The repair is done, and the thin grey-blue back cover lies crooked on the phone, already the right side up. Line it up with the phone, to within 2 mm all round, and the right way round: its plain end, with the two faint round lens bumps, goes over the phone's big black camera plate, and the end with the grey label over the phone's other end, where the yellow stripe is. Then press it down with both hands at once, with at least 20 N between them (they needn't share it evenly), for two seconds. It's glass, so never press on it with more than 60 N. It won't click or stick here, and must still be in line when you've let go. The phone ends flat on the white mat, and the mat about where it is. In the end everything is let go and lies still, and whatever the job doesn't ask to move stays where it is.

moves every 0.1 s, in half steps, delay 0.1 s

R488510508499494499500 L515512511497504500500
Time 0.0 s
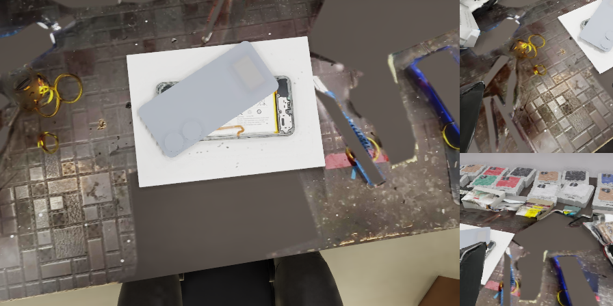C581 R573618261461523589592503540082e574639202 L438624259533561572592496461082e427619196

R478518517496488496500 L527524521497508500500
R462530530495480491500 L551540532492516500500
R452538536493476490500 L566554537489520500500
R446542539495472488500e501502504 L575560540484522501500e489494535
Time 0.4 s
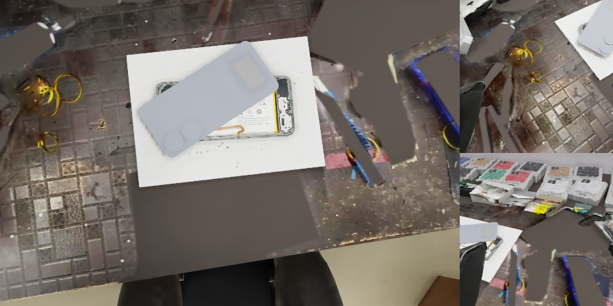C581 R568622266453526584587502549082e573639203 L443628265537560571590496457082e426621201

R445544537492472488500e504498504 L578564537483522502500e491472522
R440542536493470490500 L583554540487524501500
R439544534493472490500 L583542546494522497500
R445546534492474488500 L583546543492522500500
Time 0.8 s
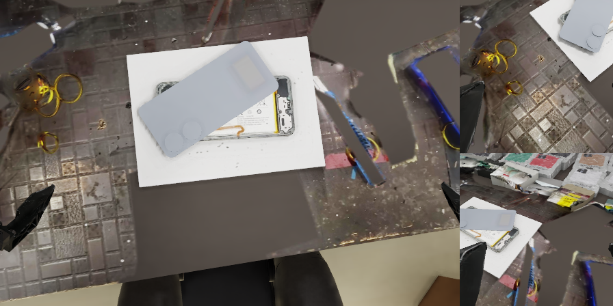C581 R559629271442533575579500561082e574640205 L455638271542568560584495447082e424617208

R446548533492474488500 L582548542489520500500
R448548532492474488500 L582546539490520501500
R446550530492476488500 L581546537490518501500
R448550529493476487500 L579544539492516500500
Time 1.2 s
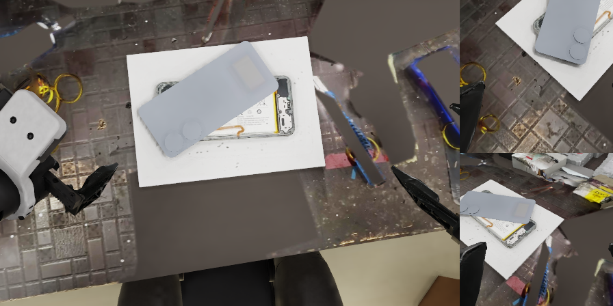C581 R549638277433540563569500573082e575640210 L469647278546574548575495435082e425604220

R449552528493476487500 L579540544493516498500
R452554528493476487500 L579520547507516493500
R468536518495484491500 L560472553524514494500
R486516508499494496500 L536440557533510497500e491538502
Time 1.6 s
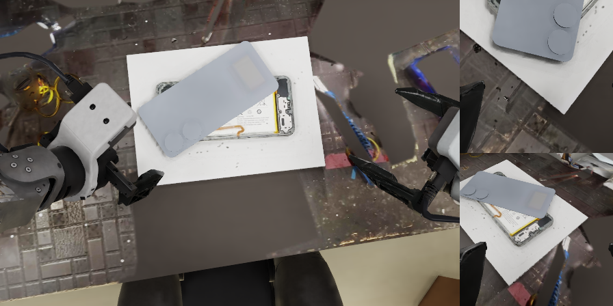C581 R541647282428548551558500582082e575640216 L479662278548582531570486430082e432598236

R497500503 L518442543526504498500e496512498
R500492503 L509464524514502498500
R500492503 L506470519511502498500
R500492503 L504482510507502499500
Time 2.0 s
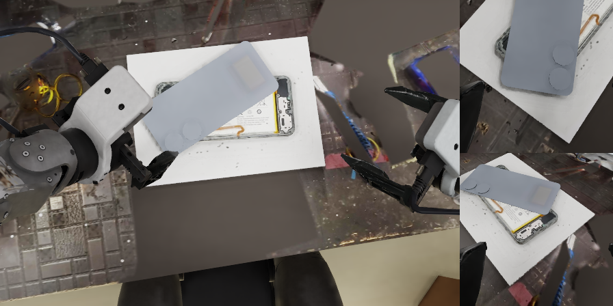C581 R540649282428549549557501582082e575640217 L482657283550578538567493427082e431602237

R500492503 L503490506
R500492503 L501494504
R500494503
hold
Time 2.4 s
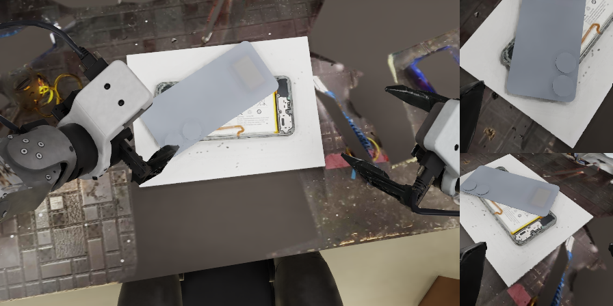C581 R540648283428549549556499583082e575640218 L483655285550577540567494426082e431602237

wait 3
L499500499e500500500
L494500500500498503500e499496499
L490498501501498504500e499494496
L482498501502498509500e499490493
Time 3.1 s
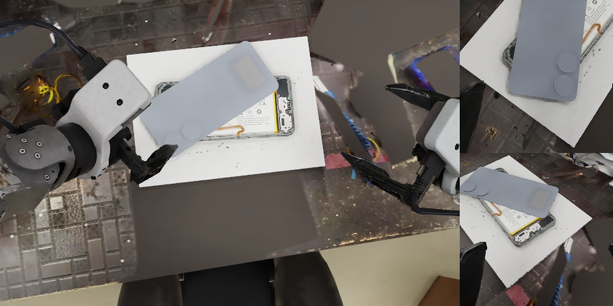C581 R540648283428548550556499583082e575640218 L482654285550577541567496426082e431601236

L475500499502498511500e498488491
L469500499502498511500e498486489
L463502498504496513500e495484486
L458502498502494514500e495484483
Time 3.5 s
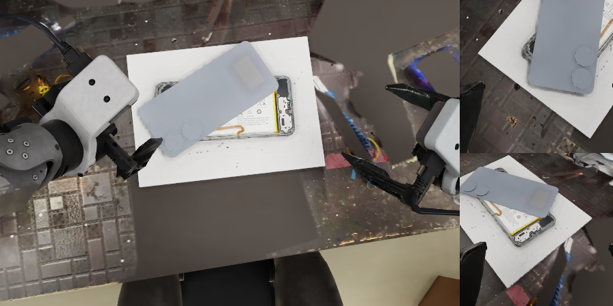C581 R540648283428549550556499583082e575640218 L476653287543578545569503428082e430599234

L456500497502494514500e495486480
L452502495502492514500e494488479
L451502494502490514500e494490476
L449502492502490511500e493492474
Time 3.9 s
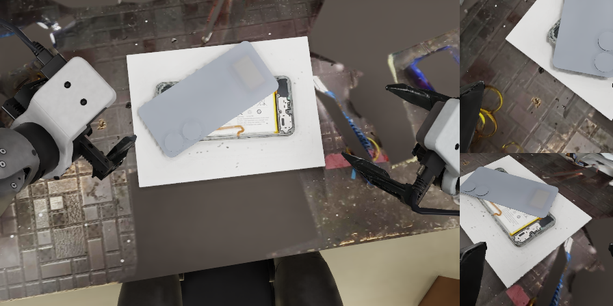C581 R540648283428549550556499583082e575640218 L470650287537579550571511431082e429597230

L451504491501490510500e491496473
L455508487498490507500e491500473
L462510486498490504500e491504476
L468510486500492503500e491508476
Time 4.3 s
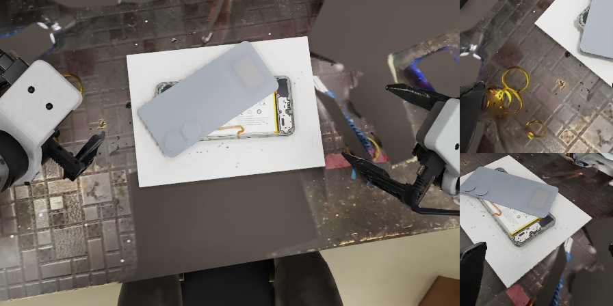C581 R540648283428549550556499583082e575640218 L461648286530577556576517437082e427597224

L477512486500494500500e491512478
L485512487499496499500e492514483
L495510491499498496500e492518488
L506508495502502493500e493522493
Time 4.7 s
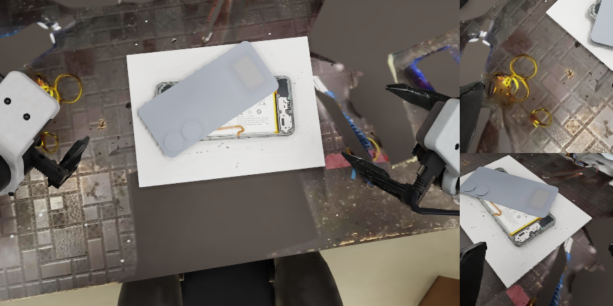C581 R540648283428549550556499583082e575640218 L458649285529576558579516440082e426599221

L517510495502504490500e492528497
L524516491499508490500e490536501
L529532481491508490500e491542508
L532556470480512494500e494536514
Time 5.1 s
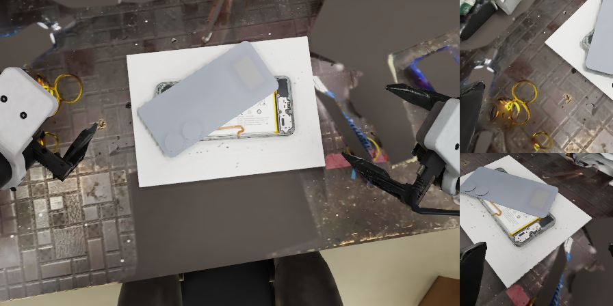C581 R540648283428549550556499583082e575640218 L462644288537567565578516439082e424603220

L531556469480512496500e498522515
L538530482490516495500e501520518
L542524483493518495500e501518521
L543518485494518500500e502514523
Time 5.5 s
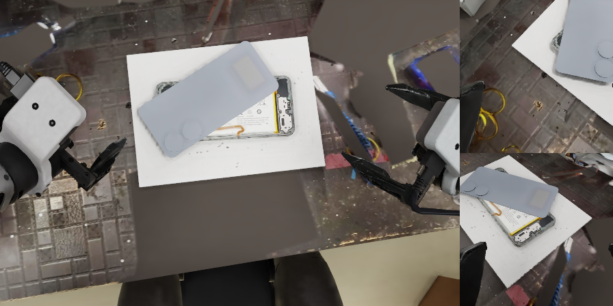C581 R540648283428549550556499583082e575640218 L470649285546568557573508432082e424609223

L540518485494518500500e503510524
L538518482493518501500e503506521
L532518482494516503500e503504519
L529514484497516503500e503504519
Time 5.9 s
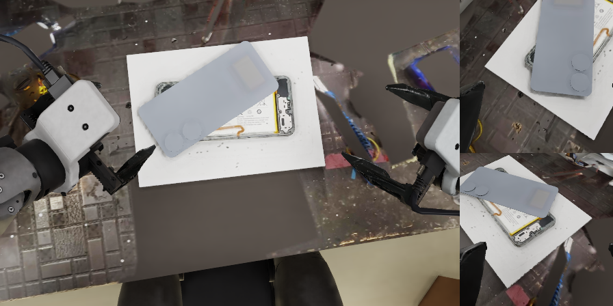C581 R540648283428549550556499583082e575640218 L478650284554567551564507424082e424612228

L525514485497514503500e504502516
L519510488497510503500e504500513
L512508489497508503500e502498509
L505508490497504503500e501498504
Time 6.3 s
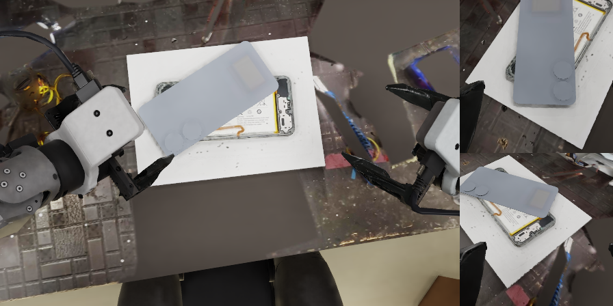C581 R540648283428549550556499583082e575640218 L483650282558567546558507419082e425612231

L500508494e501498501
L499504496
L497504497
L497504497
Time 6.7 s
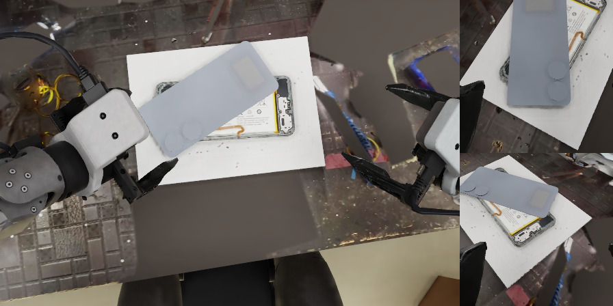C581 R540648283428549550556499583082e575640218 L484651282558568545556506418082e425612232

L496502498
hold
hold
hold
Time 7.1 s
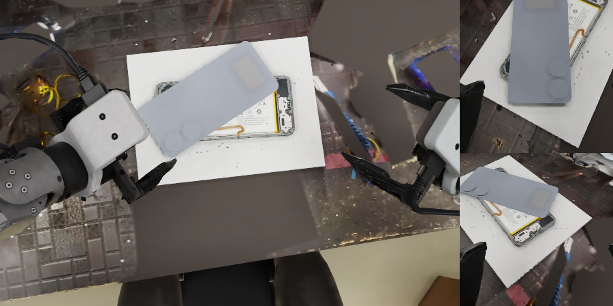C581 R540648283428549550556499583082e575640218 L483651282558568545557506418082e426613233

hold
R487510504497494497500 L515514513494500505500
R476522509497488494500 L527530527487500509500
R464540514493482490500 L544556541477498519500
R461554517491478490500 L540576550469494528500
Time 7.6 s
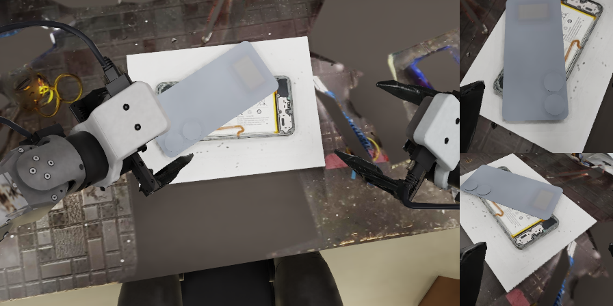C581 R536651284427551545551499586082e575640221 L490654286556572541554505416082e431617241

R467554517489482488500 L538574544469496528500
R474552513491486490500 L523566536473496527500
R483538508493490493500 L510548529482496522500
R490528507495494494500 L509532522491498517500
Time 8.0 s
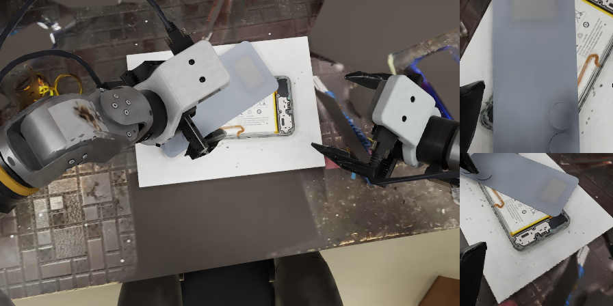C581 R532658287426557536544500590082e574640227 L498664292547584529554499416082e442622255

R494514503 L501516513495498510500
R496506501 L500506508
R496500498 L498500504
R497498500 L503496503
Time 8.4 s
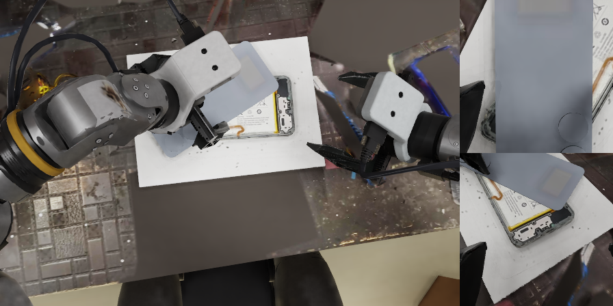C581 R532661288427560534543501590082e573640228 L498668293541587526555499416082e446622258

R494498500 L504494502
R494498500 L504494502
R497498500 L504496502
L503496503
L501496501
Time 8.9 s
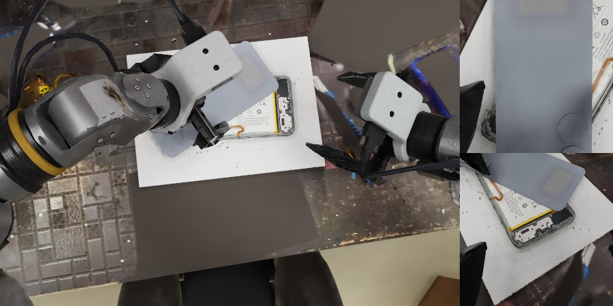C581 R531661288427559534543501590082e573640228 L498667293541587526555499416082e446622258

hold
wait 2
L501510501
L503518503
L501524504503500500500
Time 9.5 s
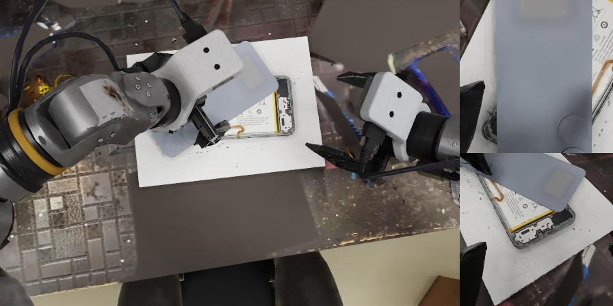C581 R531661288427559534543501591082e573640228 L498667294542587527555500416082e447622258

L499528501
L499522501
L500516500
L500510500
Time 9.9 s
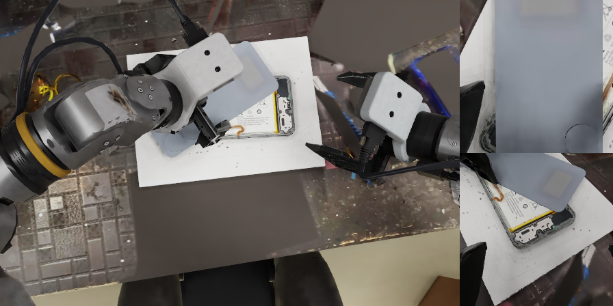C581 R531661288427559534543501591082e573640228 L499670295542586528555501416082e447624258

L499508499
L499508499
L500506497
L499506499
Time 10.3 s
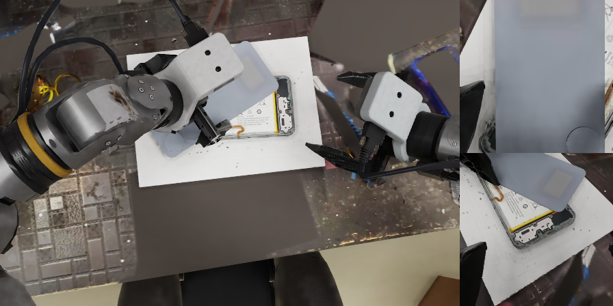C581 R531661288427559534543501591082e573640228 L499671295542587528555501416082e447624258

L500504497
hold
hold
hold
